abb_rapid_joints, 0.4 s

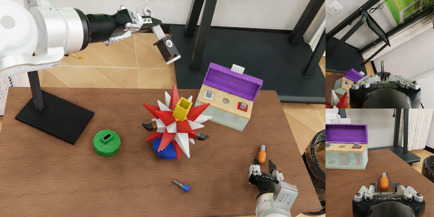R joints -47 39 -50 106 56 26 77, 431 -293 296, 85 -34 -41, -37 -93 1, 38. L joints 12 -25 22 -106 -136 34 -6, 548 66 683, 47 -85 -26, -33 -44 84, 7. Camera 3 199 1130, 58 -21 -79, -13 -98 16
T_ROB_R: MoveAbsJ [-47.3,39.3,-50.3,105.9,56.2,25.8,76.7], vmax, fine, tool0;
T_ROB_R: g_MoveTo 38.1;
T_ROB_L: MoveAbsJ [12.0,-25.2,21.8,-105.5,-135.9,33.7,-6.4], vmax, fine, tool0;
T_ROB_L: g_MoveTo 7.0;

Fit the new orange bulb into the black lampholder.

T_ROB_R: MoveAbsJ [-50.8,41.9,-45.4,102.2,54.0,25.2,75.0], vmax, fine, tool0;
T_ROB_L: g_MoveTo 0.0;
